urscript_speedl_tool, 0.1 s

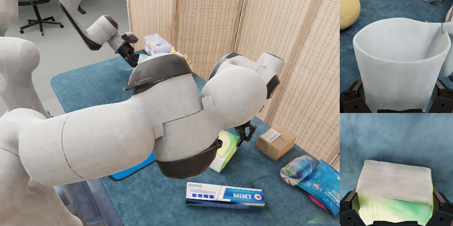R 220 648 609, -33 92 -19, 77 15 -62, 77. L -133 622 1073, 70 55 -46, -30 -36 -88, 70. Camera 698, 0 65 76, 100 0 0

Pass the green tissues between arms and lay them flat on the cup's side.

speedl(in_tool([0.000, 0.000, 0.000, 0.00, 0.00, 0.00]), a=5) # right
rq_move(145) # right
speedl(in_tool([-0.009, -0.037, 0.028, 0.02, 0.35, 0.57]), a=5) # left
rq_move(166) # left
